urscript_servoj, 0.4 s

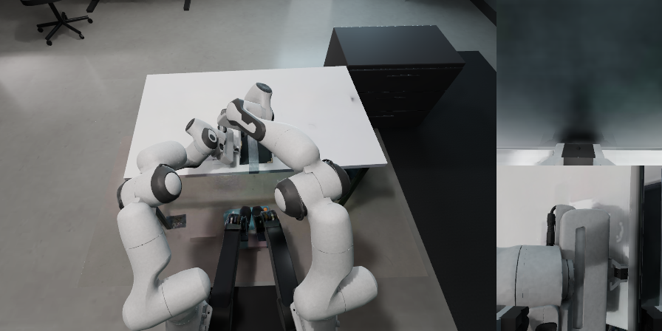R joints 15 35 5 -79 25 120 50, 686 56 164, -1 45 -90, 4 -89 -45, 78. L joints 23 51 -39 -91 -22 136 147, 693 52 18, 0 -70 -72, -100 0 -1, 0. Camera -129 11 1101, 56 -1 -83, -3 -100 -1
servoj([0.2589, 0.6186, 0.0925, -1.3702, 0.4450, 2.0859, 0.8774]) # right
rq_move(0) # right
servoj([0.3955, 0.8919, -0.6794, -1.5844, -0.3811, 2.3730, 2.5736]) # left
rq_move(255) # left

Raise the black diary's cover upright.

servoj([0.2933, 0.6555, 0.0746, -1.3019, 0.4002, 2.0595, 0.9437]) # right
servoj([0.4044, 0.9104, -0.6991, -1.5801, -0.3685, 2.3798, 2.5583]) # left
